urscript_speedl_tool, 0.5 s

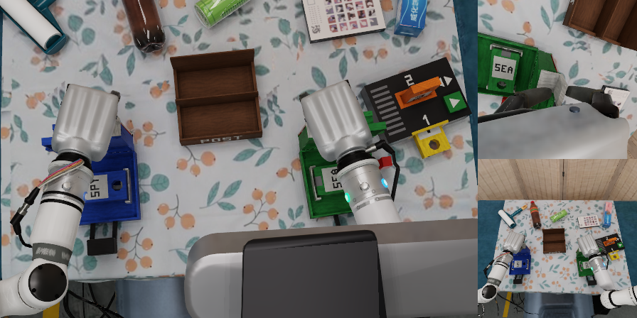R 128 927 243, -9 98 18, -42 -20 88, 15, tips -9 83 126, -7 123 132, -14 92 79, -32 91 75, -51 96 71. L -212 927 239, 4 98 19, 19 -19 96, 24, tips -3 73 134, -2 121 141, 8 87 85, 26 89 81, 44 95 78. Camera 1102, 0 98 19, 100 0 0

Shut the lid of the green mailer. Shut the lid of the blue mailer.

speedl(in_tool([0.046, -0.120, -0.005, -0.37, 0.08, -0.26]), a=5) # right
rq_move(197) # right
set_thumb([0.000, 0.000, 0.000]) # right
set_index([0.000, 0.000, 0.000]) # right
set_middle([0.000, 0.000, 0.000]) # right
set_ring([0.000, 0.000, 0.000]) # right
set_little([0.000, 0.000, 0.000]) # right
speedl(in_tool([-0.045, -0.119, -0.008, -0.37, -0.09, 0.27]), a=5) # left
rq_move(196) # left
set_thumb([0.000, 0.000, 0.000]) # left
set_index([0.000, 0.000, 0.000]) # left
set_middle([0.000, 0.000, 0.000]) # left
set_ring([0.000, 0.000, 0.000]) # left
set_little([0.000, 0.000, 0.000]) # left
